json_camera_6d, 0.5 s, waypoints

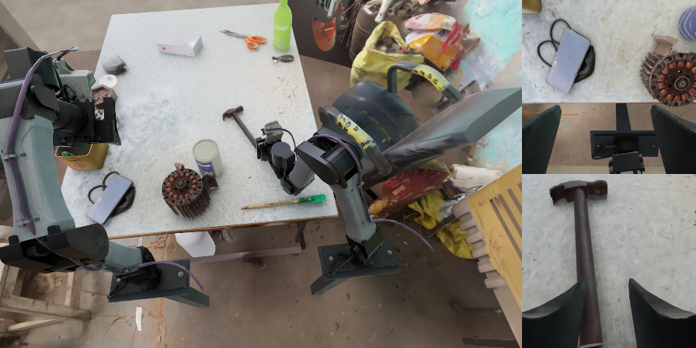R 3 -123 1011, -39 -74 55, 92 -34 20, 41. L -394 -81 669, -5 -2 100, 100 -6 5, 87. Camera 861, -2 -49 -87
{"right": {"position": [0.003, -0.123, 1.011], "rotation": [-0.040, -0.583, -0.811, 0.920, -0.337, 0.197], "gripper": 0.041}, "left": {"position": [-0.394, -0.081, 0.669], "rotation": [-0.054, -0.998, -0.022, 0.997, -0.055, 0.047], "gripper": 0.087}}

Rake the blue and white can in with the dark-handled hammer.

{"right": {"position": [0.000, -0.105, 0.992], "rotation": [-0.111, -0.620, -0.777, 0.868, -0.441, 0.228], "gripper": 0.054}, "left": {"position": [-0.394, -0.081, 0.669], "rotation": [-0.054, -0.998, -0.023, 0.997, -0.055, 0.047], "gripper": 0.087}}
